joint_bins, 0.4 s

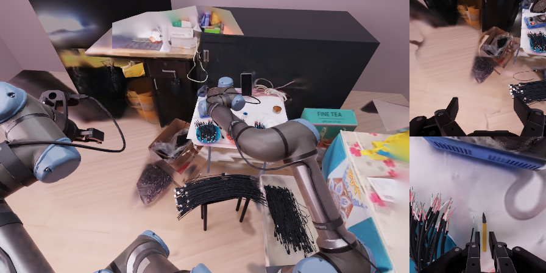R joints -70 -148 -47 -77 91 -4, 827 -138 14, -1 0 -100, 41 -91 0, 18. L joints -45 -53 -109 -86 72 40, 370 366 426, 49 2 -87, 2 -100 -1, 88. Camera -83 16 921, 68 -4 -74, -5 -100 0

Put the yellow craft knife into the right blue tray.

128 128 128 128 128 128 0 128 128 128 128 128 128 255
